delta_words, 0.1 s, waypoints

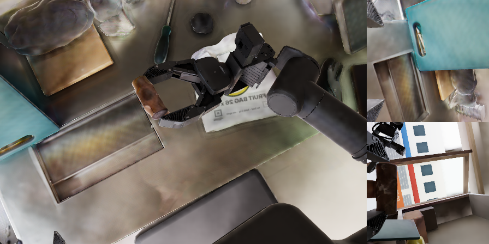R -64 651 151, -85 -34 -41, -49 18 85, 78. L -308 775 -93, -15 60 79, 98 0 19, 108. Camera 944, 0 99 17, 100 0 0

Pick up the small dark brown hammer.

R right 5 up 14 away 7 tipnear 7 cw 2 tipleft 4 close 41
